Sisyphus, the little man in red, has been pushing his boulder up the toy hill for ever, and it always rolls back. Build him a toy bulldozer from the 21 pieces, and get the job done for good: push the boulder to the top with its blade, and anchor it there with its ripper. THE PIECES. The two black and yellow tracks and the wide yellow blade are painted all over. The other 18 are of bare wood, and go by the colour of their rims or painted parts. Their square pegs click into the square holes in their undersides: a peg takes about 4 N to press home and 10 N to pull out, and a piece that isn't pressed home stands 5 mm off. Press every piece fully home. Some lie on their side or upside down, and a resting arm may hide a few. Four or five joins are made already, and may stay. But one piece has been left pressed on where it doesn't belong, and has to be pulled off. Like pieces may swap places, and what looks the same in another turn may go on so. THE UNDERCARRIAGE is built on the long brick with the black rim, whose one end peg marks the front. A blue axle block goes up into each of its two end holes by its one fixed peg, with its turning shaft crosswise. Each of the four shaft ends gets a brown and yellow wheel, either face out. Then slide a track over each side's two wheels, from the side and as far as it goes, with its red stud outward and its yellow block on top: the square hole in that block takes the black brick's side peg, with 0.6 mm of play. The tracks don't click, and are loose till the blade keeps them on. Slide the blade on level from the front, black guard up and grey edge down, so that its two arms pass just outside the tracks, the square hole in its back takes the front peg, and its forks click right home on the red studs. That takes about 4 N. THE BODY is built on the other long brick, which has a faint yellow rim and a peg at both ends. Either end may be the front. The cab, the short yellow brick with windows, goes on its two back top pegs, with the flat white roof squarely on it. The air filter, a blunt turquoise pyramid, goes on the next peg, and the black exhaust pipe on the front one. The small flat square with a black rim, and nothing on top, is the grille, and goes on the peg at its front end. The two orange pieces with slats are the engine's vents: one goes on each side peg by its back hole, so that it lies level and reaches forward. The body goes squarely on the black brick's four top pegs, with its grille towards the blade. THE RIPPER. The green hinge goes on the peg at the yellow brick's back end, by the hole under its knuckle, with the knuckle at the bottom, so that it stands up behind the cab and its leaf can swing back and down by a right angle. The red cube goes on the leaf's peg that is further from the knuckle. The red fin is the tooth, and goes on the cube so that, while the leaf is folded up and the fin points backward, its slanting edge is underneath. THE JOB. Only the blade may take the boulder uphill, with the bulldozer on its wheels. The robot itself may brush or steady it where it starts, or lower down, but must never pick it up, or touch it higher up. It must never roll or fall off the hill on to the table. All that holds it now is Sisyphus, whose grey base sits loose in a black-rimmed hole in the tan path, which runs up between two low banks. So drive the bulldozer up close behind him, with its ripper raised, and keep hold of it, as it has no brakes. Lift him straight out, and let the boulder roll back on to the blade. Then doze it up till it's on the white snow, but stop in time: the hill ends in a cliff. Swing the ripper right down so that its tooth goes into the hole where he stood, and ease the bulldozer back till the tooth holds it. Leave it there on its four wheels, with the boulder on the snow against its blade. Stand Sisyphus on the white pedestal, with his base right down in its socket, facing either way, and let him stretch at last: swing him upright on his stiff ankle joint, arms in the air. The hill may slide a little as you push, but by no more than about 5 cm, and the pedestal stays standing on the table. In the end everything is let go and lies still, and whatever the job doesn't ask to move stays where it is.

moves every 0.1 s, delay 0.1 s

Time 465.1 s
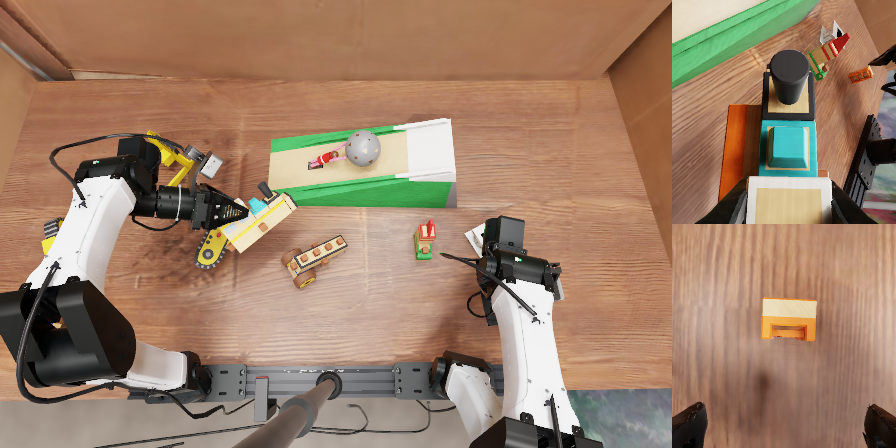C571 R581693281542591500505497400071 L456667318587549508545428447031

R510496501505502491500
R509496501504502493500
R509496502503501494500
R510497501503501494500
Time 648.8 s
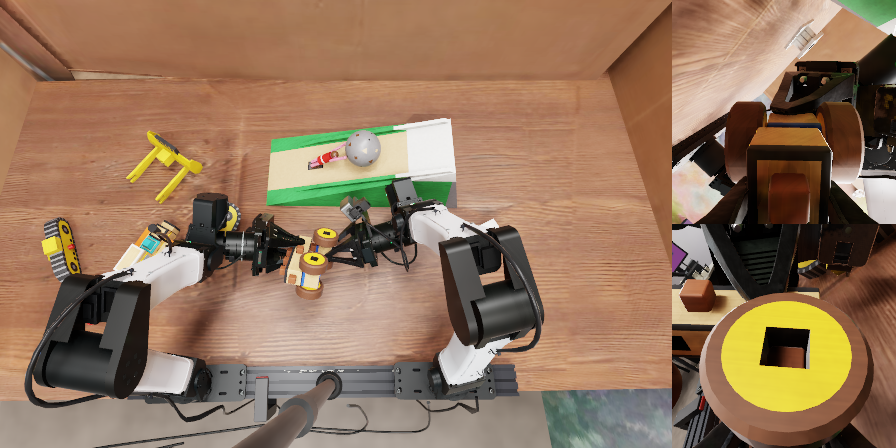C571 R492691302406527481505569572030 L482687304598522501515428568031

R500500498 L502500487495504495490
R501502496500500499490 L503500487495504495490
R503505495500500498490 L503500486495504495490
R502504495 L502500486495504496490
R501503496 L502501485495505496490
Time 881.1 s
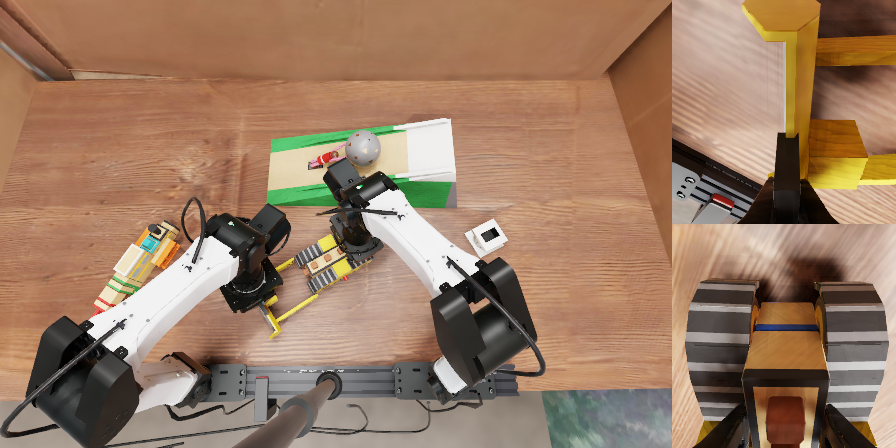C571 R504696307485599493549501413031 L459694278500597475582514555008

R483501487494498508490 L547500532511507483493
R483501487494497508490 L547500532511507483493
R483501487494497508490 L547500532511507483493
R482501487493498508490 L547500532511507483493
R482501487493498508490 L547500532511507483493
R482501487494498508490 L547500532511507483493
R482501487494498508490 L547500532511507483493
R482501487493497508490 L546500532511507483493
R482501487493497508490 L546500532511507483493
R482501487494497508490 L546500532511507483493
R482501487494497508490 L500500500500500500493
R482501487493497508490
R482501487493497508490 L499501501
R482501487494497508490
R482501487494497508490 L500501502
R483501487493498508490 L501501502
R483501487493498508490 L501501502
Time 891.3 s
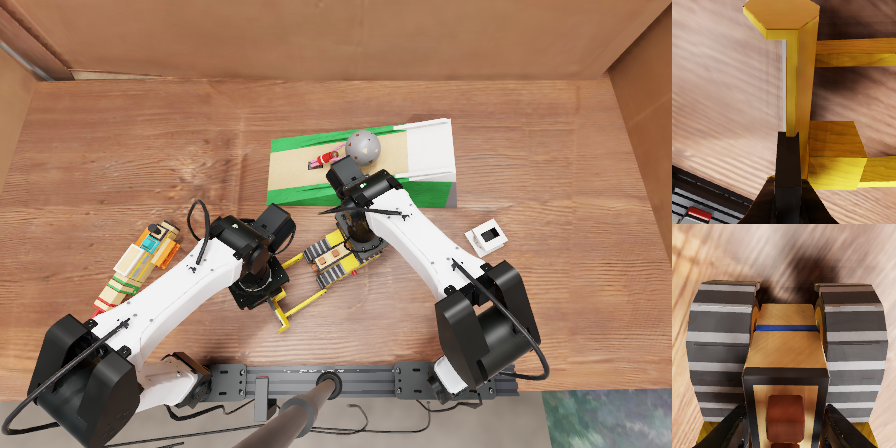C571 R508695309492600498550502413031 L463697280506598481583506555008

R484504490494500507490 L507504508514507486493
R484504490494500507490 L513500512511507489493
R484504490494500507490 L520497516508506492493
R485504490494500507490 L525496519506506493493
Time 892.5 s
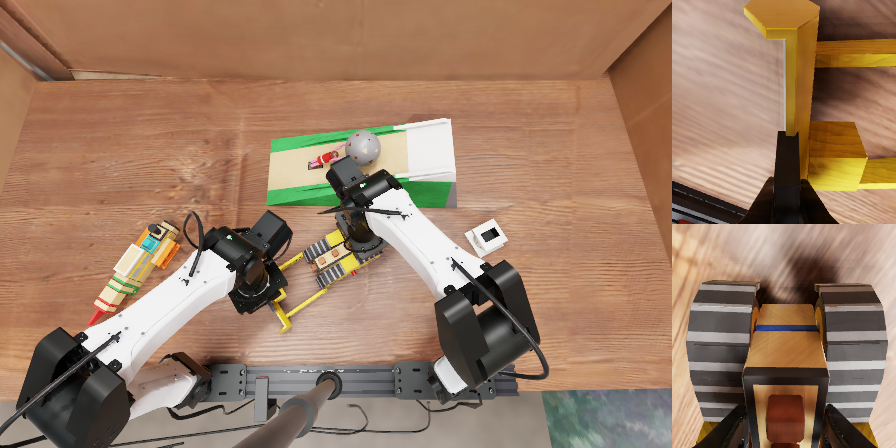C571 R508695309492600498549502413031 L463698280508599485583502556008

R483504490494498508490 L546494532510508487493
R480505488494497509490 L544493530509508487493
R477505486492497510490 L542492529509508487493
R477505486492497510490 L543492529509508487493
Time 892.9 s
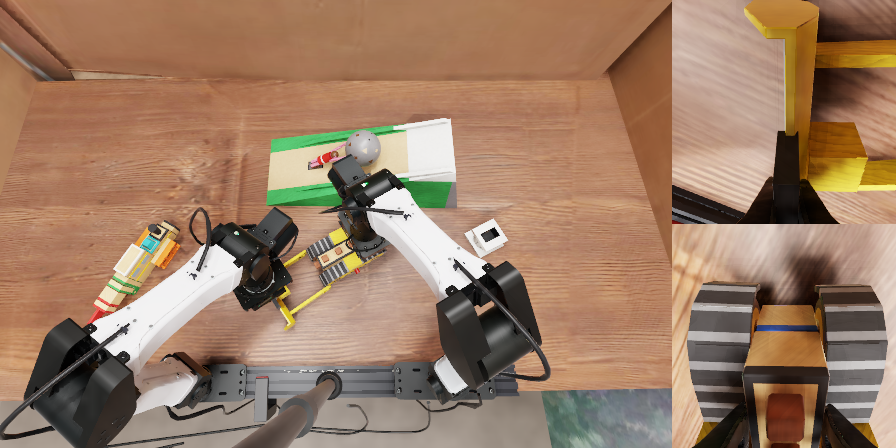C571 R510695310495600500548503412031 L465698282507599485583502556008

R476506485492497511490 L543492529510508487493
R474506485491497512490 L543491529510508487493
R474506484491497512490 L542491529510508487493
R474506484491497512490 L542491529510508487493
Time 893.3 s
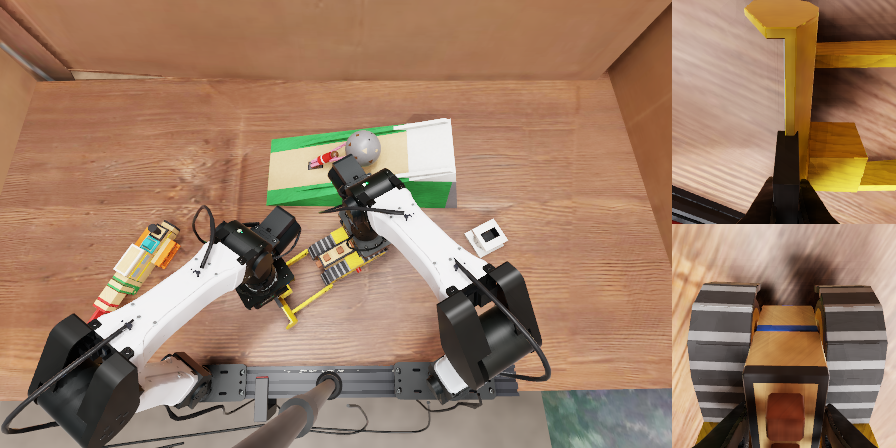C571 R510695311496600501548503412031 L466698282507599485582503557008

R474506484491497512490 L541492529510509487493
R473506484491497512490 L541492529510509487493
R473506484491497512490 L540492528510509487493
R473506484491497512490 L540492528510509487493
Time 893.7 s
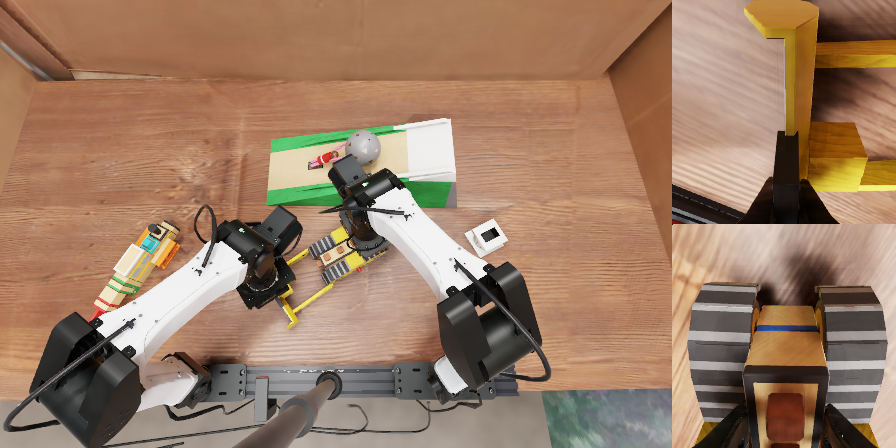C571 R511695311497600501547503412031 L466698282507599485582503557008

R473506483491497513490 L540492528510509487493
R473506483491497513490 L540492528510509487493
R473506483491497513490 L540492528510509487493
R473507483491497513490 L540492528510509487493
R472507483490497513490 L539492528510509487493
R472507483490497513490 L539492528510509487493
R472507483490497513490 L539492527510509487493
R472507483490497513490 L539492527510509487493
R472507483490497513490 L539492527510509487493
R472507483490497513490 L539492527510509487493
R472506483490497513490 L539492527510509487493
R472507483490497513490 L539492527510509487493
R471507483490497513490 L539492527510509487493
R471507483490497513490 L539492527510509487493
R471506483490497513490 L538492527510509487493
R471507483490496513490 L538492527510509487493
R471507483490497513490 L500500500500500500493
R471506483490497513490
R471506483490497513490 L498501500
R471506483490497513490
R472506483490497513490
R472506483491497513490
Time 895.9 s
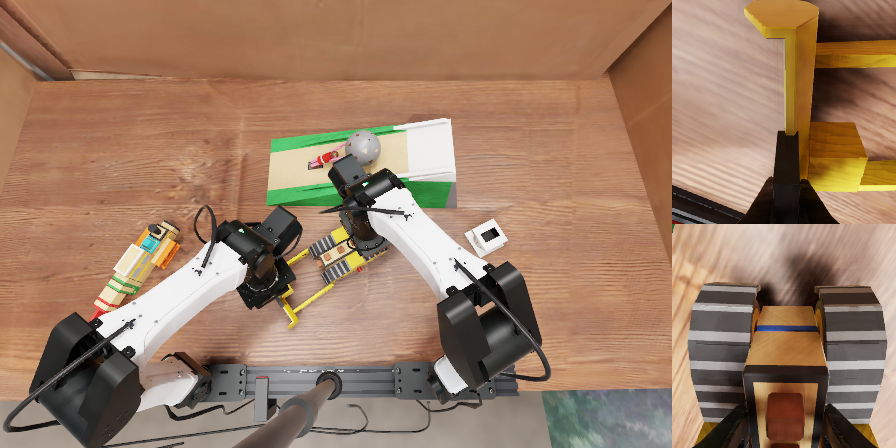C571 R511695311497600501548503412031 L466698282507599485582503557008

R473506483491497512490 L501501502
R473506483491497512490 L501501502
R473506483491497512490 L501501502
R474506483491497512490 L502500502500501500493
R473506483491497512490 L502500502
R474506483491497512490 L502500502
R474506483491497512490 L502500502
R474506483491497512490 L503500503
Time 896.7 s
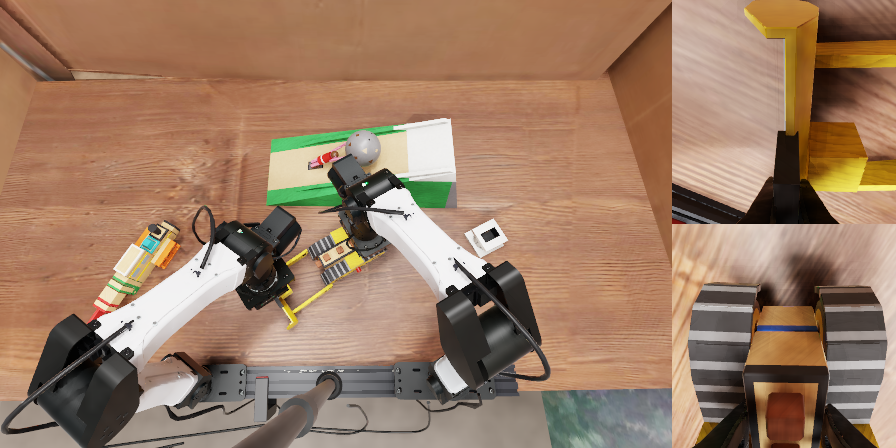C571 R510695311496600501548503412031 L466698282507599485582503558008

R474505484491498512490 L503500503
R474505483491498512490 L503500503
R474505484491498512490 L503500503
R475505483491498512490 L503500503
R474505484491498512490 L503500503
R474505484491498512490 L503500503
R474505484491498512490 L503500503
R474505483491498512490 L503500503
R474505484491498512490 L503500503
R475505483491498512490 L503500503
R474505483491498512490 L503500503
R500500500500500500490 L503500503
L503500503
L503500503
R498500499 L503500503
R498500499 L503500505504504497493
R498500499 L503501507507507494493
R498500499 L503501509511510491493
R498500499 L504500511513512490493
R498501499 L510497513510511492493
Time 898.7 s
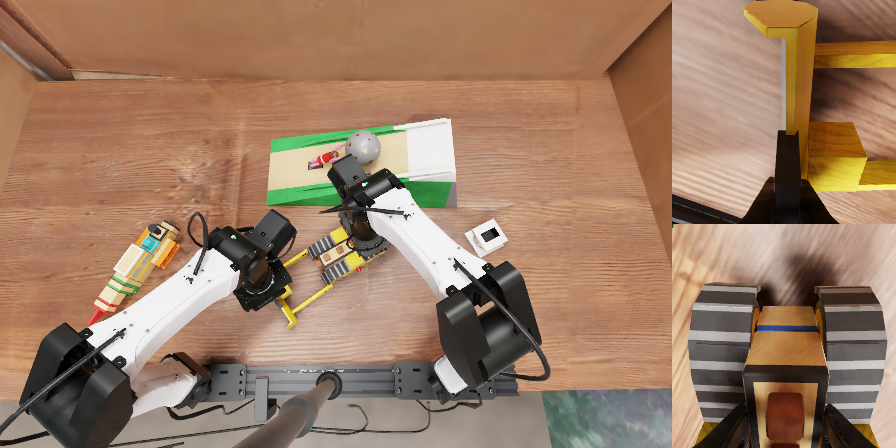C571 R510695311496600501549503413031 L465699282512599489582497557008

R497501499 L516496515508510495493
R497501498 L521495518507510496493
R497501498 L525494522507509496493
R497501498 L530493524507509496493
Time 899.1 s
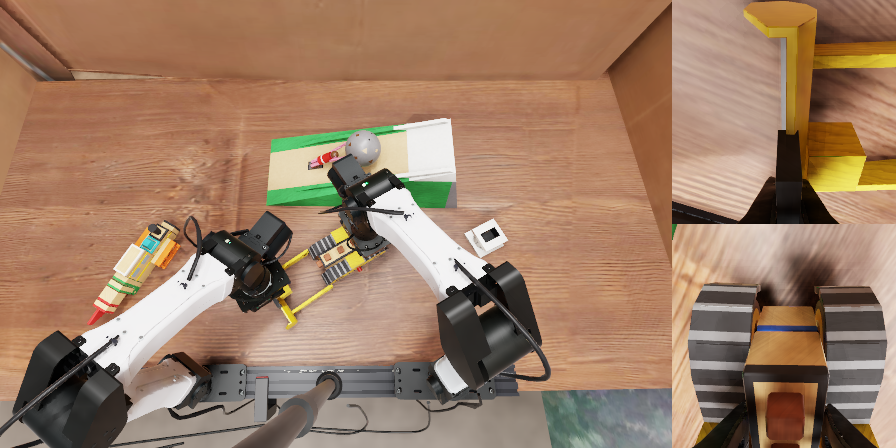C571 R511695311497600502549503413031 L466699282513599490583495556008

R495502497498501503490 L533493525507509495493
R493503496497501504490 L531493523507508494493
R491504495496501505490 L532493523507507493493
R489504494495501506490 L533492523507507493493
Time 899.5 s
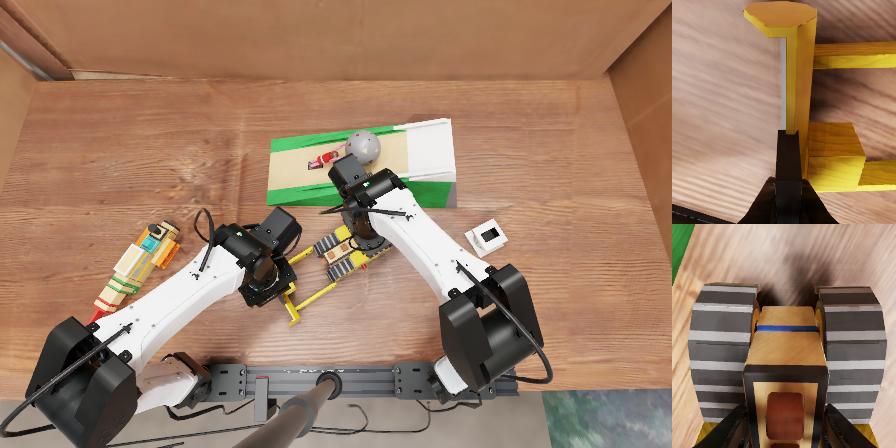C571 R513694312501600505549504413031 L468699284510599489584497554008

R488504493495500506490 L534492524507506493493
R487505493495500507490 L534492524508506492493
R486505492495500507490 L534492523508506491493
R485505491494500508490 L534492523508506491493
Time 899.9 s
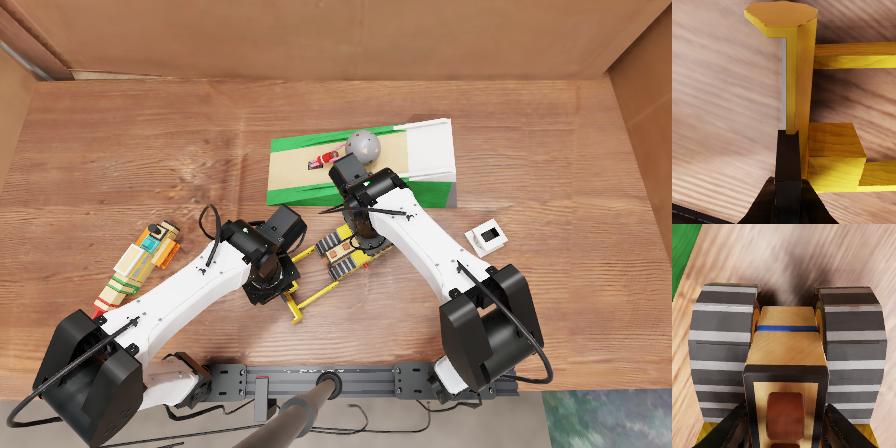C571 R514693313503600506549504413031 L469699285509599489584499554008

R485506491494500508490 L535492524508506491493
R484506491494500508490 L536491524508506491493
R484506491494500508490 L536491524508506491493
R483506490494500509490 L536491524508506491493
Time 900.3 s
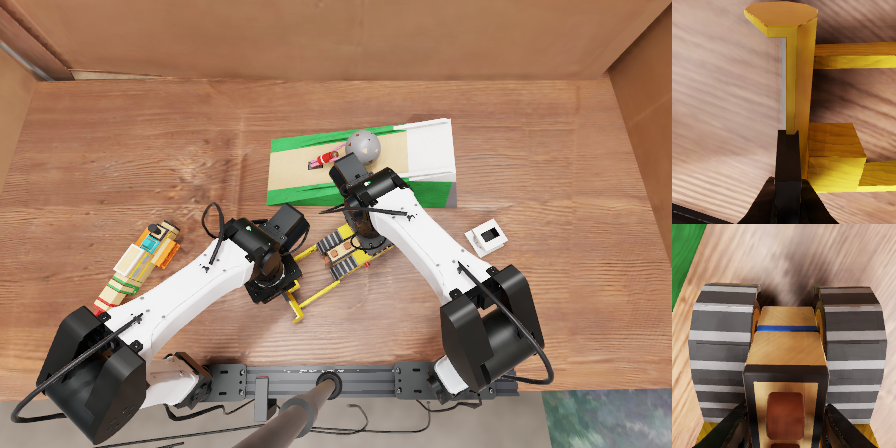C571 R514693313504600507549504413031 L470698285508599488584499554008

R482507490493500509490 L535491524509506491493
R481507489493500510490 L534492523509506491493
R481507489492500510490 L533491523509506490493
R481507489492500510490 L533492523509507490493
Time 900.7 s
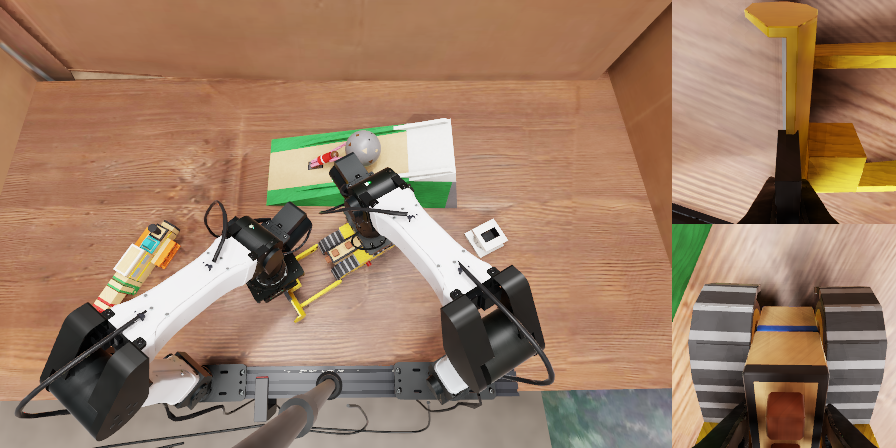C571 R515693313505600507549504413031 L471698286508599488584500554008

R480507489492500510490 L533491523509507491493
R480507489492500510490 L533491522509507491493
R480507489492500510490 L533491523509507490493
R480507489492500510490 L532492522509507490493
R480507489492500510490 L532492522509507490493
R480507489492500510490 L532492522509507491493
R480507489492500511490 L532491522509507491493
R480507489492500511490 L532491522509507490493
R480507488492500511490 L532491522509507490493
R480507488492500511490 L500500500500500500493
R480508488492500511490
R480508488492500511490 L502500502
R480507488492500511490 L503500502
R480507488492500511490 L502500502
R480507488492500511490 L501500501500500500493
R480507488492500511490 L500500500
R480507488492500511490
R480507488492500511490
R480507488492500511490
R480507488492500511490
R480507488492500511490
R480507488492500511490
R480507488492500511490
R480507488492500511490
R480507488492500511490
R480507488492500510490
R480507488492500511490
R480507488492500511490
R480507488492500511490
R480507488492500511490
R500500500500500500490
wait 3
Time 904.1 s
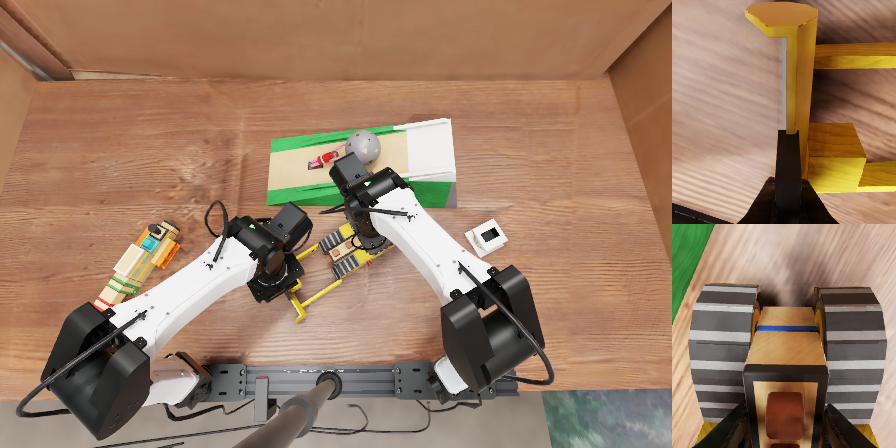C571 R515693314505600508550504413031 L471698286508599488584500554008

hold
hold
L502503502505502495493
L504507504511503490493
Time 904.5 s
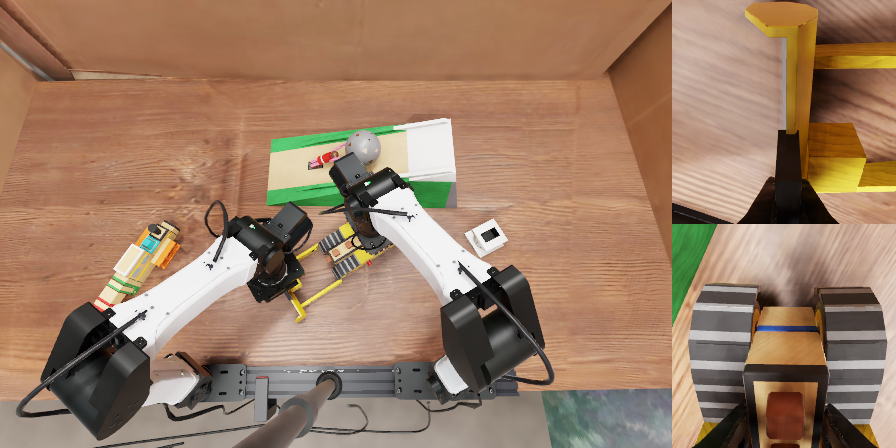C571 R515693314505600508550504414031 L471699286509599488584499554008

L506509505514504486493
R499501499 L508511506516505485493
R499501498 L514510509511505489493
R498501498 L519508511505505494493
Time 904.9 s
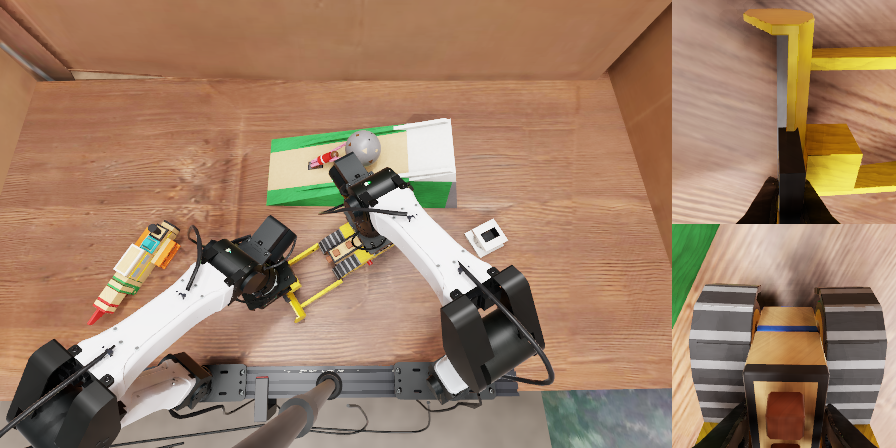C571 R515693314506599509551504414031 L470699285521598502583481553009

R498501498499502502490 L524507515503505496493
R497502498498502502490 L529503518504505496493
R497502497498502502490 L533502520504505496493
R495502496498502503490 L535500521504506495493
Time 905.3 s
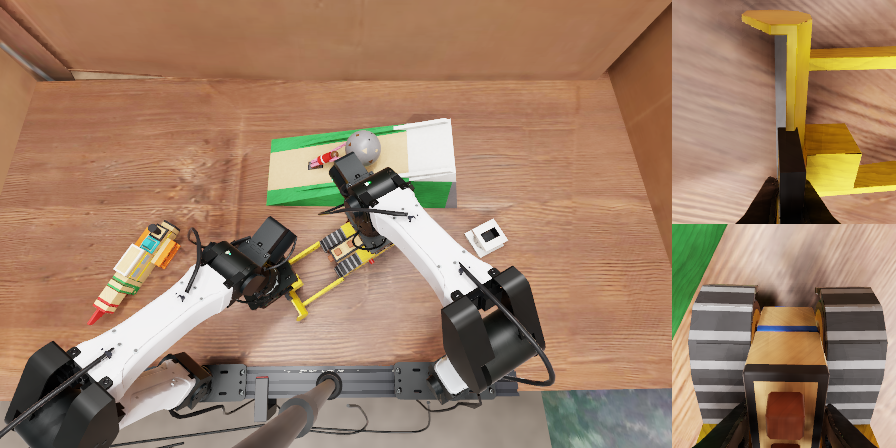C571 R516692315508599510551505414031 L471699286521598503582481554009

R494503495497502504490 L532500519504506494493
R491504493495502506490 L532500518504505494493
R489505492495502507490 L500500500500500500493
R489505492495502507490 L500500500500500500493
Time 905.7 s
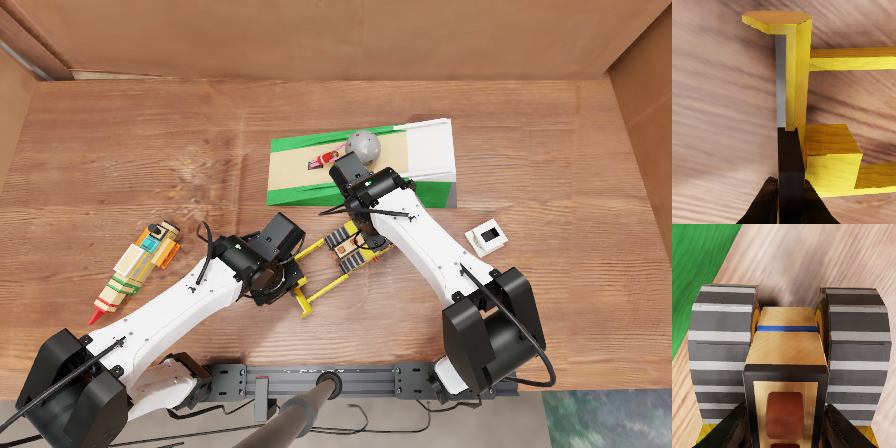C571 R518692316511599512551505414031 L473699288519598503583482554009

R488506492494502508490 L497501499
R488505492494502508490 L497501498
R488505492494502508490 L498501499
R489505492495502507490 L499501500
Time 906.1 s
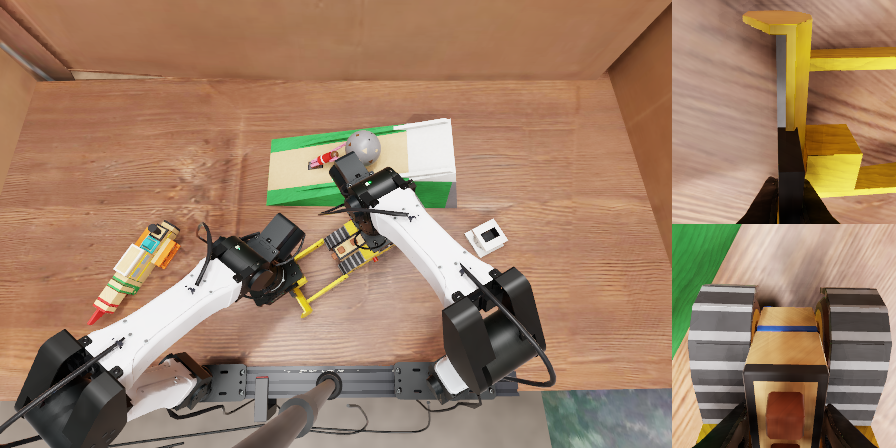C571 R518692315511599512551505414031 L473699288520598503582482554009

R489505492495502507490
R489505492495502507490
R489505492495502507490 L501500501
R489505492495502507490 L502500501500501500493
R489505492495502507490 L502500501
R489505492495502507490 L501500502
R489505492495502507490 L501500502
R489505492495502507490 L501500502
R489505492495502507490 L501500502
R489505492495502507490 L501500501
R489505492495502507490 L501500502
R489505492495502507490 L501500502
R489505492495502507490 L501500502
R489505492495502507490 L501500502
R489505492495502507490 L501500502
R489505492495502507490 L501500502
R489505492495502507490 L501500502
R489505492495502507490 L501500502
R489505492495502507490 L504504503504501497493
R489505492495502507490 L506507505508502494493
R489505492495502507490 L508511505511503492493
R489505492495502507490 L511515507513505491493
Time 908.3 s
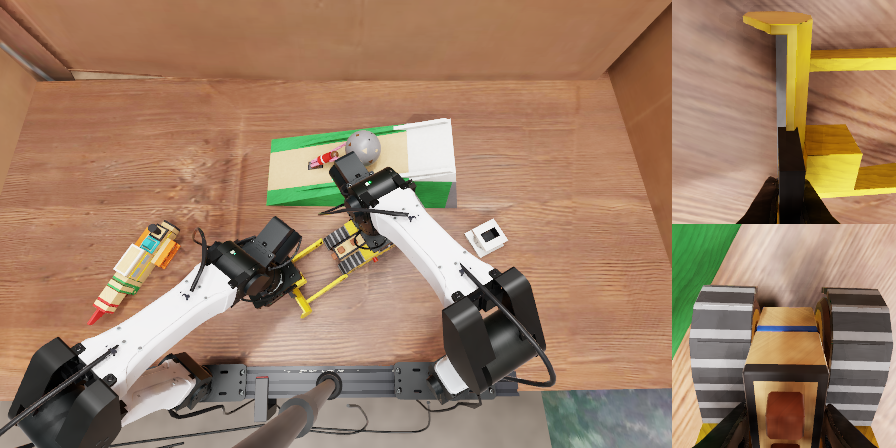C571 R518692315511599512551505414031 L473699287522597507581478554009

R489505492495502507490 L516513510509506494492
R489505492495502507490 L520512512505506497491
R489505492495502507490 L525508516504506498491
R489505492495502507490 L530506518504506498491
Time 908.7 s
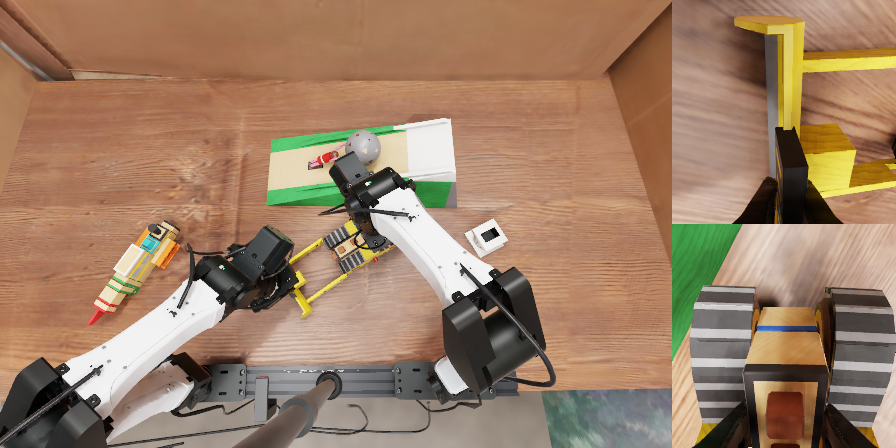C571 R518692316511599512551505414031 L473699288528595513579470553011

R488505492494502507490 L533504521504506498491
R487506491494502508490 L535503521504506497491
R484507489493502510490 L500500500500500500490
R484507488493502510490 L500500500
